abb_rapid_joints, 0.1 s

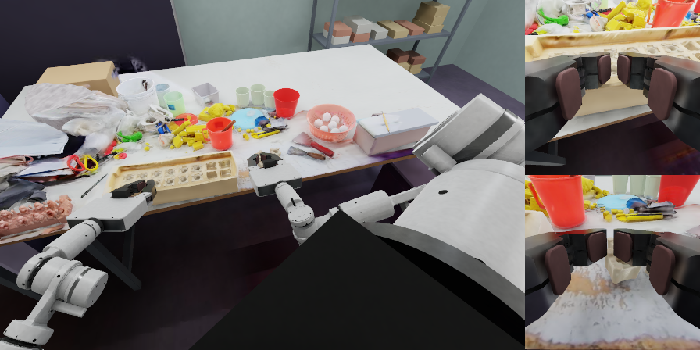R joints 106 -57 22 97 -41 -81 -76, 617 -534 63, 83 -41 -38, -45 -89 -4, 13. L joints -115 -98 146 -74 2 35 -23, 750 -120 103, 63 -62 -47, -69 -72 1, 22. Torso joints 328. Base. Head -42 48. Camera 45 -42 785, 50 -45 -74, -67 -74 -1
T_ROB_R: MoveAbsJ [106.5,-57.1,22.3,96.8,-41.0,-80.8,-76.0], vmax, fine, tool0;
T_ROB_R: g_MoveTo 13.5;
T_ROB_L: MoveAbsJ [-114.5,-98.1,146.2,-74.4,2.3,34.8,-23.2], vmax, fine, tool0;
T_ROB_L: g_MoveTo 22.0;
Set_torso [327.6];
Set_base [0.0,0.0,0.0];
Set_head [-42.1,47.9];

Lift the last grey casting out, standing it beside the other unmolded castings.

T_ROB_R: MoveAbsJ [106.3,-57.3,22.3,95.9,-41.2,-80.3,-75.5], vmax, fine, tool0;
T_ROB_R: g_MoveTo 12.9;
T_ROB_L: g_MoveTo 21.5;
